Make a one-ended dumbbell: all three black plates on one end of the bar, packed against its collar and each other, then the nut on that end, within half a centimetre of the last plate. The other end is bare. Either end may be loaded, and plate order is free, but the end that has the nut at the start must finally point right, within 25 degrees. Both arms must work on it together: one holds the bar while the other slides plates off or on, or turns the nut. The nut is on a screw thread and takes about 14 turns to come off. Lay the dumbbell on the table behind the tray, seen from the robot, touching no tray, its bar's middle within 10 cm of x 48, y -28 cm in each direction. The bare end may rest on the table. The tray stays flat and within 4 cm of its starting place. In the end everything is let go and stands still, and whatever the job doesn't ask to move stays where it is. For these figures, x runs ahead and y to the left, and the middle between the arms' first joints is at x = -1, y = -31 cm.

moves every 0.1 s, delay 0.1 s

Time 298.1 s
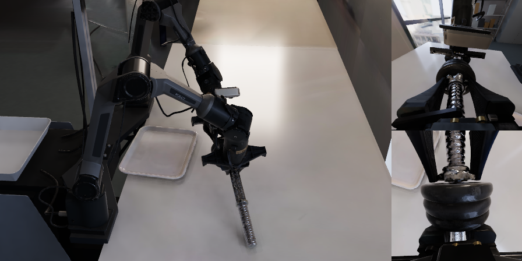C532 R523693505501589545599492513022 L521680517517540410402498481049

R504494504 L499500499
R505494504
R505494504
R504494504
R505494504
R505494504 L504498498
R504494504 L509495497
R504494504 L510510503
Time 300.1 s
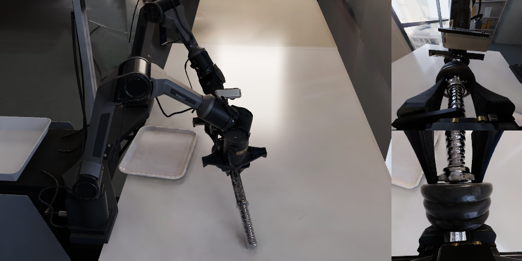C532 R524694504502590544599492513022 L522683516514537408401499485049

R502493506 L487520508502496501500
R502492506 L488491497501496501500
R503492505503501498490 L489469488
R505493505502502498490 L502471490
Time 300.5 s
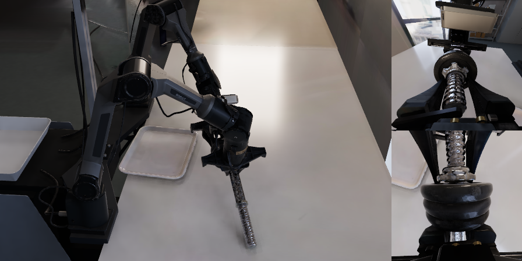C532 R523693505500589545599493515022 L520684517518540410402498479049

R507493504502502498490 L514479495
R507493504502503498490 L514504505
R506493505502503498490 L514524514
R505493505502502498490 L513535518
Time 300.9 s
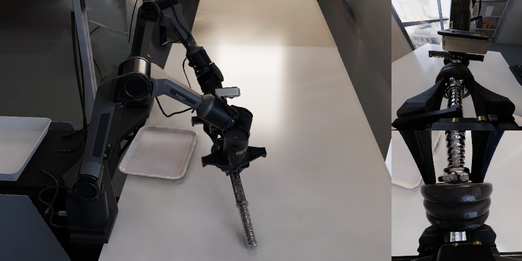C532 R523693504501590544599492513022 L521680515514537408401499484049

R504493506503501498490 L500530514502497501500
R503493506503500498490 L490520509502496502500
R502493506 L491510506502496501500
R503493505 L496489498
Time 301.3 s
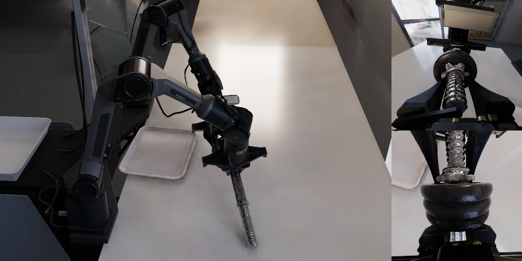C532 R523693504501589545599491514022 L520687518516538409402498482049

R503493504502502499490 L502472492
R504493504502503499490 L503474493
R505493504502503499490 L501481495
R505493504502503499490 L500493499
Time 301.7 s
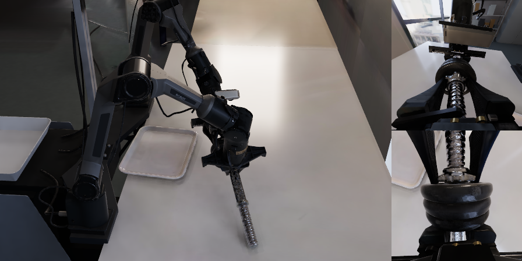C532 R523693505501589545599492515022 L521680516517539409402499481049

R505493504502503499490
R505493504502503499490
R505493504502503499490
R505493504502503499490
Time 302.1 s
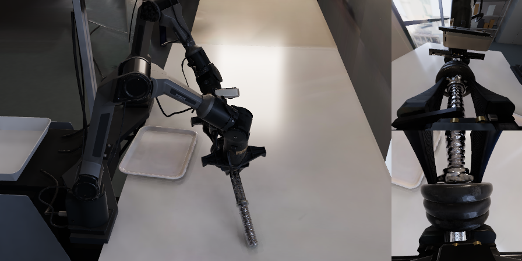C532 R523693505501589545599492515022 L521680516517539410402499481049

R505493504502503499490
R505493503502503499490
R505493503502503499490
R505493503502503499490
R505493504502503499490
R505493504502503499490 L498495514500500500521
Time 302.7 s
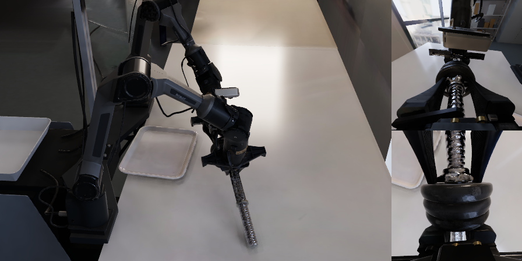C532 R523693505501589545599492515022 L521680516517540410402499481049

R505493503502503499490 L495490528500500500521
R505493503502502498490 L495491529500500501510
R505493504502502498490 L497490534
R505493504 L496489537
